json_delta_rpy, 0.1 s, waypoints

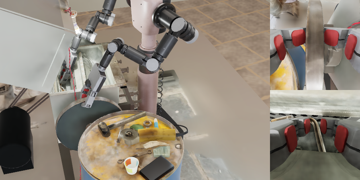R 588 -269 -110, 42 -6 -91, -21 -98 -3, 32. L 619 278 82, 46 -12 -88, -25 -97 0, 12. Base. Head -10 60. Camera 1078 1781 1378, -38 -70 -61, -88 48 0

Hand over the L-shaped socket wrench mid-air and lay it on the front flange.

{"right": {"position": {"x": 2.2, "y": 6.8, "z": 0.5}, "rotation": {"roll": 1.1, "pitch": -0.2, "yaw": 0.3}, "grip": 0.31}, "left": {"position": {"x": 0.0, "y": -0.2, "z": 0.1}, "rotation": {"roll": 0.0, "pitch": -0.1, "yaw": 0.0}, "grip": 0.10}, "head": {"pan": 0.1, "tilt": 0.0}}
